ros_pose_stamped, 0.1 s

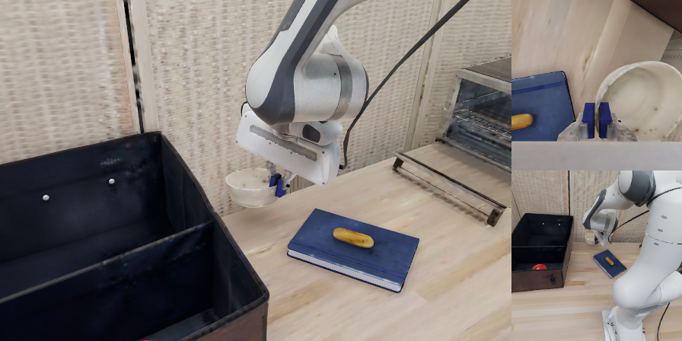R 504 94 109, 6 14 -99, 93 35 11, 4. Camera -89 508 559, 74 -46 -50, -52 -85 0
pose: {position: {x: 0.5044, y: 0.0943, z: 0.1093}, orientation: {x: -0.564, y: -0.822, z: -0.077, w: 0.016}}
gripper: {position: 0.0038}

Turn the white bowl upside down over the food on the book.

pose: {position: {x: 0.4900, y: 0.0876, z: 0.1396}, orientation: {x: -0.635, y: -0.764, z: -0.039, w: 0.108}}
gripper: {position: 0.0000}
